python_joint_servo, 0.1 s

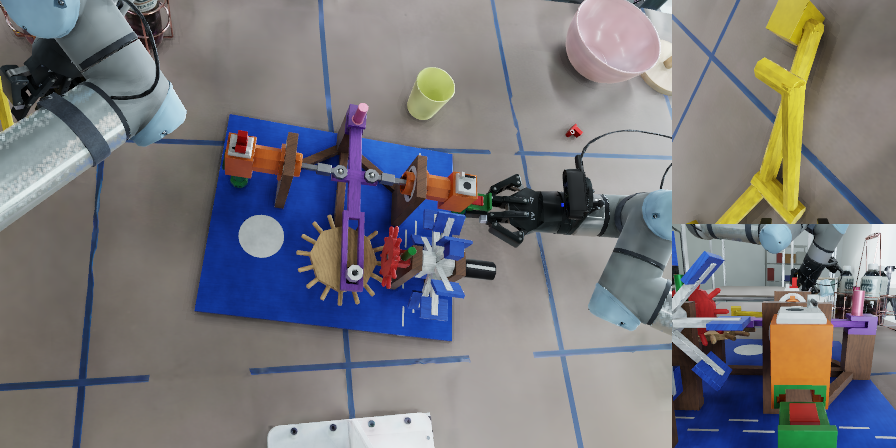R joints 36 -77 85 -156 249 -161, 459 -242 53, 16 95 -25, 99 -16 1, 20. L joints -53 -132 -69 -63 -108 -67, 600 471 97, -27 54 -80, 51 -62 -60, 34. Camera 152 199 850, 32 -22 -92, -8 -98 20
right.servo_j([0.623, -1.352, 1.492, -2.723, 4.346, -2.802])
right.gripper.move(0.020)
left.servo_j([-0.920, -2.305, -1.207, -1.104, -1.892, -1.168])
left.gripper.move(0.034)

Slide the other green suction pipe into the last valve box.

right.servo_j([0.612, -1.341, 1.479, -2.708, 4.369, -2.799])
right.gripper.move(0.001)
